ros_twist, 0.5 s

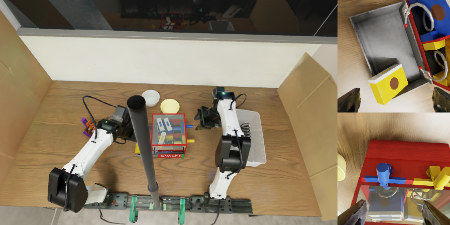R 358 -181 175, 1 49 -87, -100 -7 -5, 54. L 288 119 163, 31 -35 -89, -28 -92 26, 69. Camera -112 -36 1008, 54 0 -84, 3 -100 2

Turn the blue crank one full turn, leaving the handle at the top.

right_twist: {linear: {x: 0.032, y: 0.009, z: -0.011}, angular: {x: -0.06, y: 0.00, z: 0.00}}
right_gripper: {position: 0.055}
left_twist: {linear: {x: 0.000, y: 0.000, z: 0.000}, angular: {x: 0.00, y: 0.00, z: 0.00}}
left_gripper: {position: 0.070}
